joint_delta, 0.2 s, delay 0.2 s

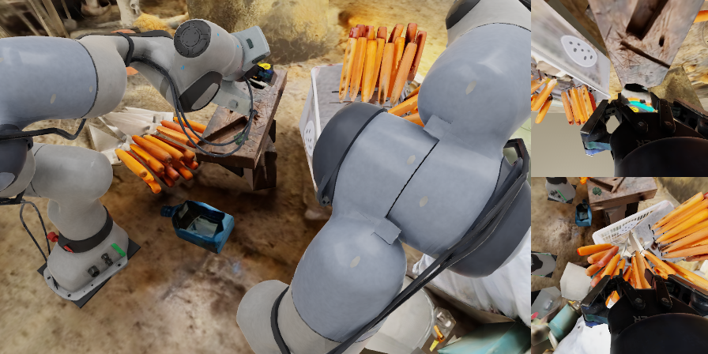R joints -13 9 7 -92 23 93 70, 581 -266 387, -8 43 -90, 98 19 0, 53. L joints 29 -34 -53 -153 -14 170 -23, 510 144 316, 69 8 -72, -12 99 0, 63. Camera -156 -339 958, 50 35 -79, 57 -82 0

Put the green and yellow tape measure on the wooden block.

R500500500500500500500499 L583574448497539565520460
